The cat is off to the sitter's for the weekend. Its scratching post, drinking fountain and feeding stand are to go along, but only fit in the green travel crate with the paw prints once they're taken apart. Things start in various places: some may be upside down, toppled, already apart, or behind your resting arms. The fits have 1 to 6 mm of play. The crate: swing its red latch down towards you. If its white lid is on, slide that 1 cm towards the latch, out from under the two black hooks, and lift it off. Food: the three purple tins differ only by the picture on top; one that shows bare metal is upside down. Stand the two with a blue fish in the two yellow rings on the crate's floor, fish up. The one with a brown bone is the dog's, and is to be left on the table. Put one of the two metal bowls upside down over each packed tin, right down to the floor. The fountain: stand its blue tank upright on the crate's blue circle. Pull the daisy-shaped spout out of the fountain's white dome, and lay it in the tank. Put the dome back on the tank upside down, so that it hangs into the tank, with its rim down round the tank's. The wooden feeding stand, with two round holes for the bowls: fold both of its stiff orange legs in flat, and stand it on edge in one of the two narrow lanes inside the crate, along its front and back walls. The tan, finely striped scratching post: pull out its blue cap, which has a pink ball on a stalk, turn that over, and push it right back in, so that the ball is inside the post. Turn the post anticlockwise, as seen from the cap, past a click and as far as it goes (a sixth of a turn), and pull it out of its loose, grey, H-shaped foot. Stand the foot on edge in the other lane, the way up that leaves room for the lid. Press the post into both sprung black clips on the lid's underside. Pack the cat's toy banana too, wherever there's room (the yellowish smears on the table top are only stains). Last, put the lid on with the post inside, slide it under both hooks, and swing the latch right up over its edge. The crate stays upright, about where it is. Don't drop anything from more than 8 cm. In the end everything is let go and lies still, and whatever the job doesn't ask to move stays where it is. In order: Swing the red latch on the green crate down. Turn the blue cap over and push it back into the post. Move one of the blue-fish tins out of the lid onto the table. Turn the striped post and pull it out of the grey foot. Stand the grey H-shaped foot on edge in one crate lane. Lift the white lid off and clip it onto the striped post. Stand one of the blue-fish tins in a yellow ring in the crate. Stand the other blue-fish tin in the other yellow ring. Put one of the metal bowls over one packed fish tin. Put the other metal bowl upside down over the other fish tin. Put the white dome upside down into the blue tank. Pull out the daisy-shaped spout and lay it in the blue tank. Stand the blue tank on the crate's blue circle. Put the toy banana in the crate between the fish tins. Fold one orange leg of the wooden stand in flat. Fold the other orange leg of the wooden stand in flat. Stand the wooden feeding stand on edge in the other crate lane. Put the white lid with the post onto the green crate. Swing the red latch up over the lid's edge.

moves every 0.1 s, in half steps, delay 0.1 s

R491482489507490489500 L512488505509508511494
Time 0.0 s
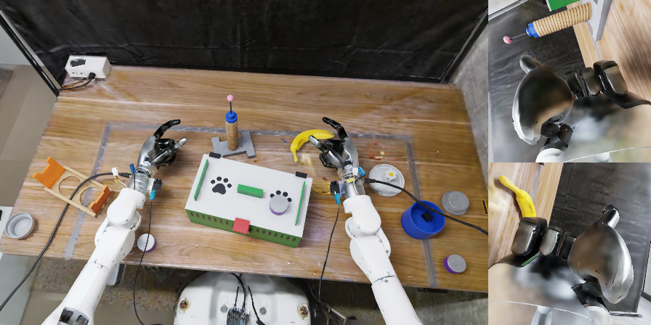C562 R555718387419486557451462422095e586698240 L458724391591486538472546584095e409696255

R480464477517478479500 L525478510517516521493
R480454473520474475495 L529466518522518525491
R480456475518476475500 L527466520520518527494
R478462473518476473500 L527466520520520527491
R476464472520474473500 L527466520522520527494
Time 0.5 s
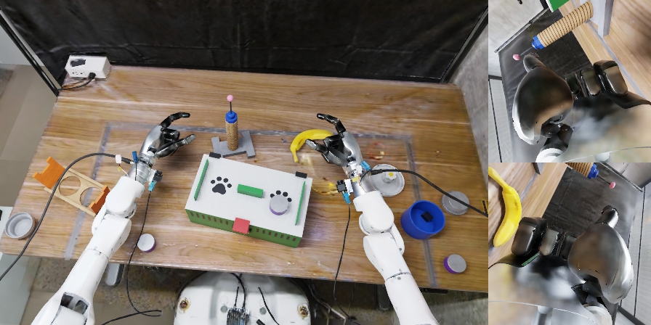C562 R549708380407496538463484408091e591694242 L465718393598501522479527594078e410692263

R476470472518474475500 L527466520522518527491
R476476472518476475500 L529466520522518525494
R472482466520476473494 L529464520522518525492
R469488464518476473494 L530464522520518527495
R469496464516476475500 L549478517515514519500
